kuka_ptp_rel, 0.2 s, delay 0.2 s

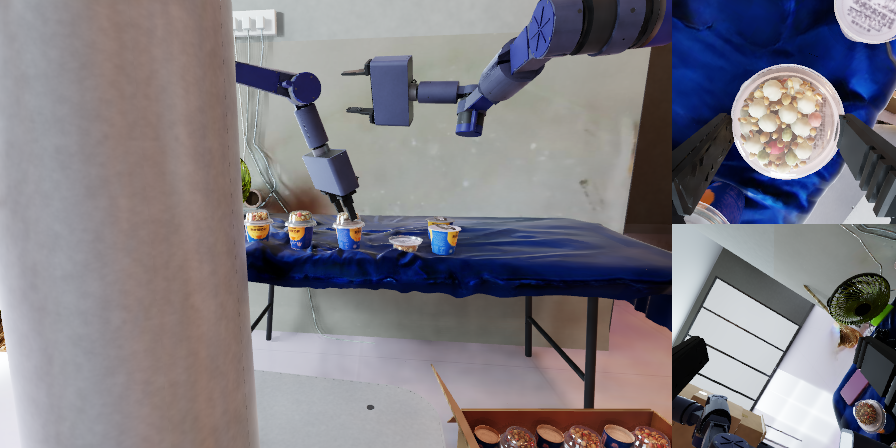R joints -41 85 84 -78 102 73 -40, 496 -69 367, 23 97 7, 51 -6 -86, 82. L joints 19 111 -27 -49 -8 55 -10, 409 -75 89, 27 -31 -91, -80 -59 -3, 53. Camera -411 -202 217, 97 18 -18, 18 -98 0

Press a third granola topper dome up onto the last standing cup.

R: GRIP(82.0)
L: PTP_REL {A1 -0.06, A2 0.03, A3 -0.02, A4 0.18, A5 -0.11, A6 -0.03, A7 0.10}
L: GRIP(71.7)
